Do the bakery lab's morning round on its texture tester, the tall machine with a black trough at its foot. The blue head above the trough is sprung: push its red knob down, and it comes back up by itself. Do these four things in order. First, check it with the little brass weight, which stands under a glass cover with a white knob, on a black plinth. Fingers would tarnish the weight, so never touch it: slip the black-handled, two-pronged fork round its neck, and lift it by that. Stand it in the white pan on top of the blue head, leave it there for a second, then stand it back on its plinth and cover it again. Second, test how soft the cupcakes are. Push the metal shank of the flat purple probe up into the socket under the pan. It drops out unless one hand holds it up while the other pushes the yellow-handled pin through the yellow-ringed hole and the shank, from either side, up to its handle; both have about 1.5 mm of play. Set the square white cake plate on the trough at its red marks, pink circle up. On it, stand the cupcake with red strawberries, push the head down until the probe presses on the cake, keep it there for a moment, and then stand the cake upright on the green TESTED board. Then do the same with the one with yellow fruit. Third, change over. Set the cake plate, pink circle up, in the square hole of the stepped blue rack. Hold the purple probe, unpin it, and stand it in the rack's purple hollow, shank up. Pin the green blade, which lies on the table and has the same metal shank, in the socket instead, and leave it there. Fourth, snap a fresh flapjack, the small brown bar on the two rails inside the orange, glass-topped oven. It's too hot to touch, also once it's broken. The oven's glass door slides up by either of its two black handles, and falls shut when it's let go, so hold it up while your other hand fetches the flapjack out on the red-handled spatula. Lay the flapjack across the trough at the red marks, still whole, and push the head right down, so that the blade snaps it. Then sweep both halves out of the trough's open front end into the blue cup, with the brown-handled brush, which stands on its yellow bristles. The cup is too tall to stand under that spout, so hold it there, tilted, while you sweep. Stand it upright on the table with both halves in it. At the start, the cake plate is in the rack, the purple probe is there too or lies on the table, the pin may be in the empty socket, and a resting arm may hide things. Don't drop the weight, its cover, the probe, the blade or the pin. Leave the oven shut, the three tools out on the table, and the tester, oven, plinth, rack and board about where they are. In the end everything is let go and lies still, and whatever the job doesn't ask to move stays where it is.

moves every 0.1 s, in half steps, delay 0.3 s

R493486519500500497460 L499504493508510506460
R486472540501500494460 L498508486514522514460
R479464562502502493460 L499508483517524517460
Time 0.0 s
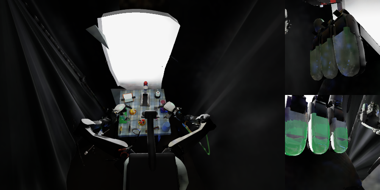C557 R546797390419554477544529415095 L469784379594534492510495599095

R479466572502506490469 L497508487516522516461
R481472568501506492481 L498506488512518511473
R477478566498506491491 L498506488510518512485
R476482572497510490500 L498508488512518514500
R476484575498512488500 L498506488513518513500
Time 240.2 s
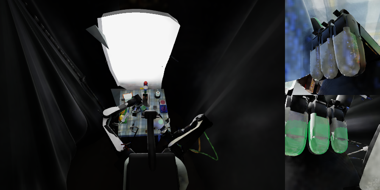C557 R522771365442568545555573460035 L502800389580559492449575541070

R522520489464510504500
R522520489464510504500
R522522489464508504500
R521522491466508503500
R522524492466510503500
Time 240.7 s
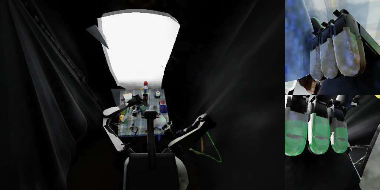C557 R527778362441576525547558434035 L502800389580559491449575541070

R522524492464510504500
R524524491464508504500
R524526491466508503500
R523528494464510501500
R522532495466510503500
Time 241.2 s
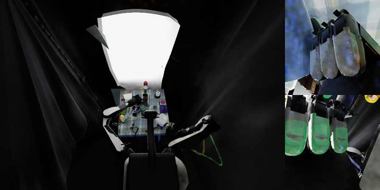C557 R531784358437578504539536416035 L502800389580559492449575542070

R517530496469508503500
R513524497477506501500
R507518496486504502500
R502516496488502502500
R502518496490502501500
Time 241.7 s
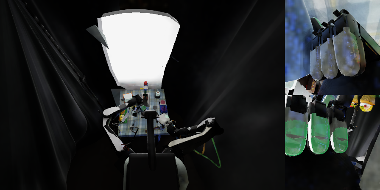C557 R535792356435574486533511406035 L502800389580559492449575542070

R501518494491502502500
R498516494491502502500
R498516494490500501500
R498514494491500502500
R497508497
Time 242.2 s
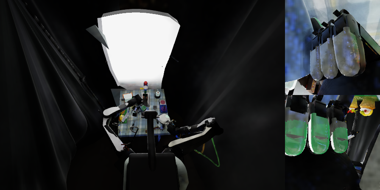C557 R536795356433572482530504405035 L502800389580559492449575542070

hold
hold
hold
hold
R495514497
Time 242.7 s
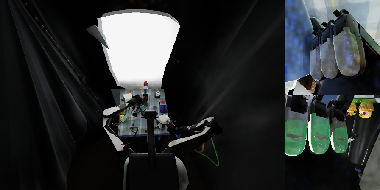C557 R536797355433571479530500405035 L502800389580559492449575542070

R490524498
R489522496
R488518495
R491518495
R491518495
R492514496
R493512498
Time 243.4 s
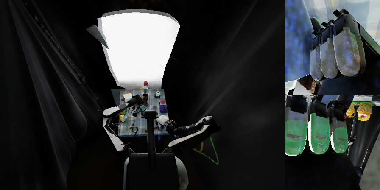C557 R534801354433571479530500405035 L502800389580559492449575542070

R493514498
R495516497
R495512497
R496506498500500500467
R497502500502500499467
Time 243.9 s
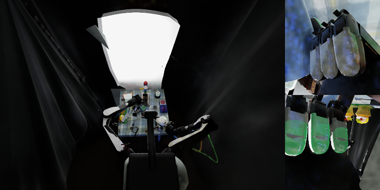C557 R533804354433571479530500405035 L502800389580559492449575542070

R500500500500500500479
R500500500500500500490
R500500500500500500490
R500500500500500500490
hold
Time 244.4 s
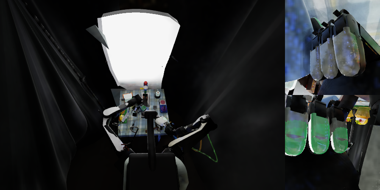C557 R532805354433571479530500405014 L502800389580559492449575542070

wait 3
R500482500 L500506503501502502490
R500464500 L499512508503504503490
R503448503503502500490 L499514511
R505440509506502501490 L501512510503502503490
R517442527510500502490 L501508510
R526444546515498503490 L502504509
R532452551516498500490 L501504507
R536458561516500500490 L501502507
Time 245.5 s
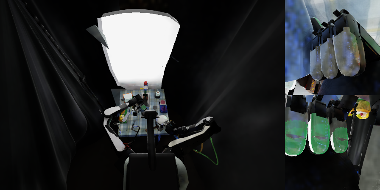C557 R532797354432571479531501405014 L503801392579560492449574544070

R535462567514498501490 L501502507499502498490
R536464571514498501490 L501502507
R534466578513498500490 L501502507
R531470578511498501490 L501502504
R527472576508498504490
